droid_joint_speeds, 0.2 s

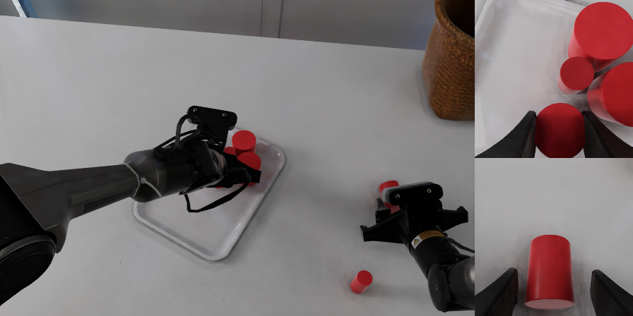R joints 5 111 -24 -7 -47 -10, 380 -266 29, 81 11 -57, 25 -95 17, 56. L joints -40 115 -72 29 28 -60, 396 57 53, 50 -4 -86, -10 -99 -1, 34. Camera 0 -29 730, 53 7 -85, 13 -99 0

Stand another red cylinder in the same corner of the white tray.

[0.00, 0.02, 0.00, 0.00, -0.02, 0.00, 0.45, 0.00, 0.00, -0.01, -0.01, 0.00, 0.01, 0.77]
